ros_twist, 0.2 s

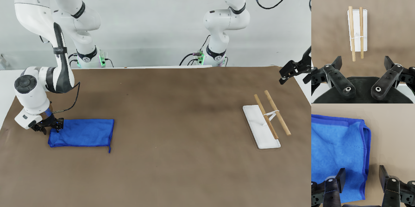R 557 -496 18, 1 -13 -99, 14 -98 13, 54. L 548 494 329, -6 -2 -100, 2 -100 1, 89. Camera 1020 -43 877, -58 4 -81, 4 100 2

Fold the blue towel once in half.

right_twist: {linear: {x: 0.003, y: 0.001, z: 0.000}, angular: {x: 0.00, y: 0.00, z: 0.00}}
right_gripper: {position: 0.054}
left_twist: {linear: {x: 0.000, y: 0.000, z: 0.000}, angular: {x: 0.00, y: 0.00, z: 0.00}}
left_gripper: {position: 0.089}
